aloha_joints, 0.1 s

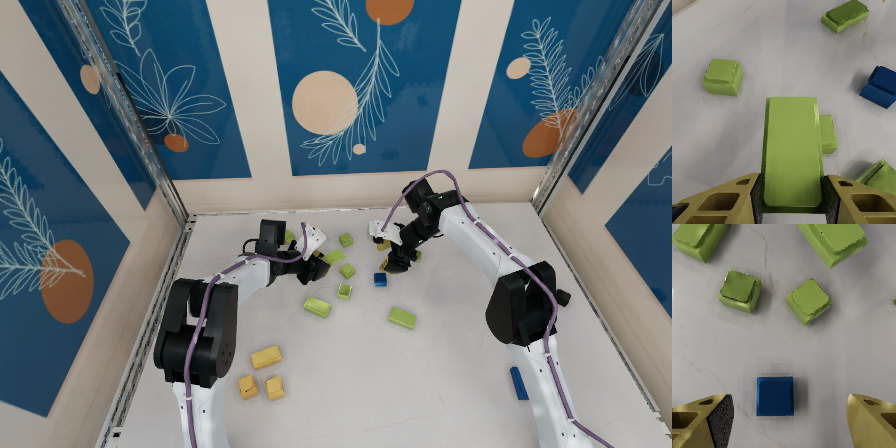R joints 20 143 137 -68 -34 -66, 480 -37 97, 3 60 -80, 100 0 4, 56. L joints -10 119 79 -7 38 30, 491 116 75, 43 -69 -58, -83 -56 5, 31. Camera -56 76 814, 68 0 -74, -2 -100 -3
[-0.174, 2.083, 1.386, -0.120, 0.658, 0.528, 0.33, 0.346, 2.496, 2.397, -1.179, -0.590, -1.151, 0.60]

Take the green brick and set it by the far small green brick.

[-0.143, 2.153, 1.467, -0.017, 0.532, 0.411, 0.00, 0.347, 2.538, 2.397, -1.193, -0.583, -1.163, 0.60]
